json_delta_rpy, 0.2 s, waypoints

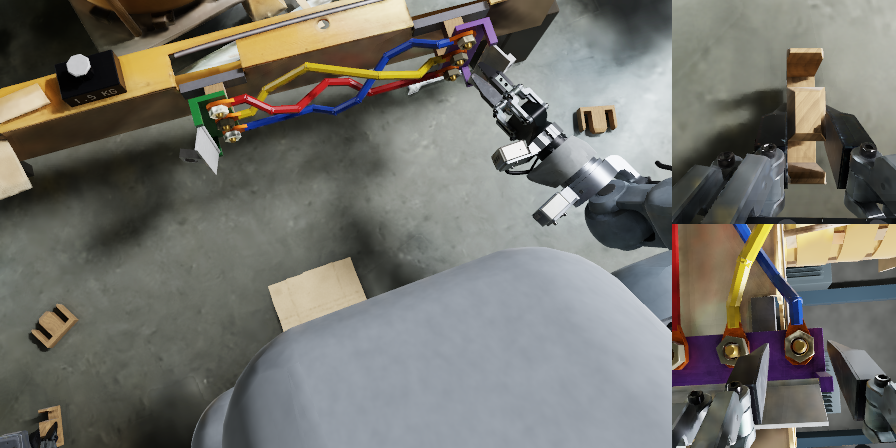R 383 -319 340, 94 35 -1, 1 -1 100, 41. L 123 577 52, 49 -8 -87, -17 -99 0, 20. Camera 101 23 1206, 16 -6 -98, -35 -94 0

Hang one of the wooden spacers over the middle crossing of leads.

{"right": {"position": {"x": -6.6, "y": 16.5, "z": -2.5}, "rotation": {"roll": 0.0, "pitch": 1.0, "yaw": 3.3}, "grip": 0.41}, "left": {"position": {"x": 4.8, "y": -12.9, "z": 18.1}, "rotation": {"roll": -2.3, "pitch": 0.0, "yaw": 0.1}, "grip": 0.00}}
